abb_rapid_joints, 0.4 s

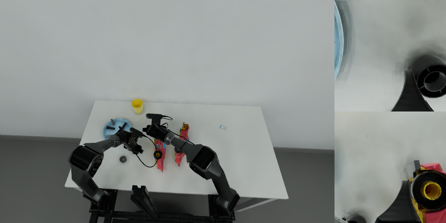R joints 54 123 -99 -26 55 64, 360 50 118, 47 2 -88, -1 -100 -3, 55. L joints -23 99 -48 -4 36 7, 275 181 25, 10 -5 -99, -46 -89 0, 45. Camera -134 -39 1023, 57 3 -82, 5 -100 -1
T_ROB_R: MoveAbsJ [53.7,122.7,-99.0,-25.6,55.3,63.7], vmax, fine, tool0;
T_ROB_R: g_MoveTo 55.3;
T_ROB_L: MoveAbsJ [-22.6,99.5,-47.8,-4.4,35.7,7.3], vmax, fine, tool0;
T_ROB_L: g_MoveTo 44.8;

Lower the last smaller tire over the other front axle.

T_ROB_R: MoveAbsJ [53.9,121.6,-100.3,-23.7,58.0,62.4], vmax, fine, tool0;
T_ROB_R: g_MoveTo 56.2;
T_ROB_L: MoveAbsJ [-22.6,99.5,-47.8,-4.4,35.7,7.4], vmax, fine, tool0;
T_ROB_L: g_MoveTo 33.7;
